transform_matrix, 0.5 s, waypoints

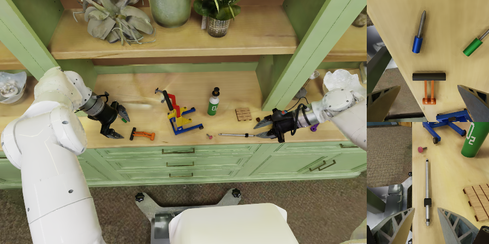R 458 -284 49, 7 69 -72, 99 -12 -1, 35. L 499 284 56, -9 -43 -90, 98 -20 0, 79. Camera 85 53 809, 50 -2 -87, -5 -100 0
right matrix: 0.092 0.993 0.074 0.458 0.713 -0.118 0.691 -0.284 0.695 -0.011 -0.719 0.049; gripper: 0.035
left matrix: 0.185 0.979 -0.086 0.499 0.880 -0.204 -0.429 0.284 -0.438 0.003 -0.899 0.056; gripper: 0.079

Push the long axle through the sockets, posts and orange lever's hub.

right matrix: 0.087 0.994 0.072 0.463 0.717 -0.113 0.687 -0.253 0.691 -0.009 -0.723 0.013; gripper: 0.034
left matrix: 0.184 0.979 -0.083 0.497 0.878 -0.202 -0.434 0.262 -0.441 0.007 -0.897 0.017; gripper: 0.080
